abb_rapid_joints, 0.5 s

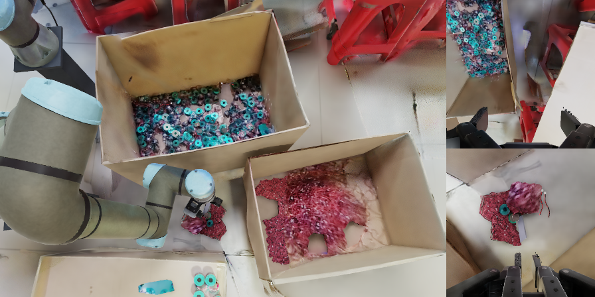R joints 72 -45 119 -165 -92 -71, 520 -303 222, -1 -3 -100, -80 60 -1, 16. L joints 72 -126 111 -104 -83 -14, 377 318 825, 49 -2 -87, 3 100 0, 88. Camera 571 -405 1304, 3 25 -97, 99 -12 0
T_ROB_R: MoveAbsJ [71.8,-44.9,119.1,-165.1,-92.0,-70.5], vmax, fine, tool0;
T_ROB_R: g_MoveTo 15.5;
T_ROB_L: MoveAbsJ [72.0,-126.2,111.0,-103.7,-83.0,-13.8], vmax, fine, tool0;
T_ROB_L: g_MoveTo 87.6;

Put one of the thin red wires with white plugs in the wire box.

T_ROB_R: MoveAbsJ [67.0,-21.5,122.6,-192.0,-91.6,-71.9], vmax, fine, tool0;
T_ROB_R: g_MoveTo 15.0;
